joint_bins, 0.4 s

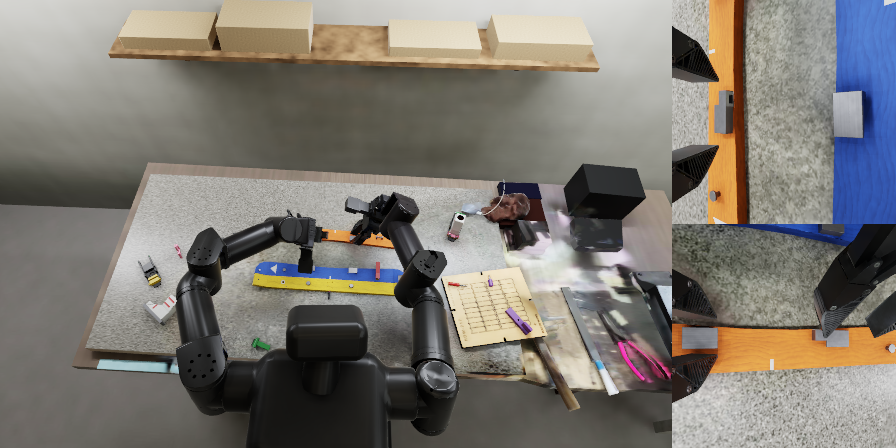R joints 107 -174 -111 -22 -5 8 70, 612 -71 31, 2 43 -90, 100 -5 0, 32. L joints -81 25 -96 -74 -54 -26 -53, 606 78 54, 50 -3 -86, 5 100 0, 58. Camera -151 -37 1344, 53 2 -85, 5 -100 0

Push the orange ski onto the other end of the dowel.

128 124 119 135 137 125 130 0 129 124 126 136 126 128 133 146
